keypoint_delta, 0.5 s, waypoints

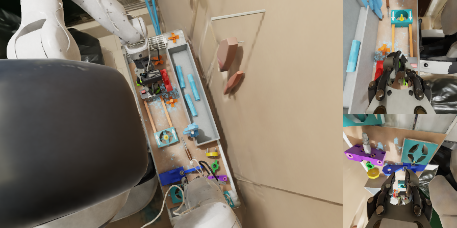R 76 973 -73, -5 100 9, -93 -1 -37, 25. L -77 986 276, 27 60 -76, -94 1 -33, 0. Camera 1056, 0 98 19, 100 0 0

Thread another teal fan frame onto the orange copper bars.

R550505440496500503505501505 L497503501499502501499502501
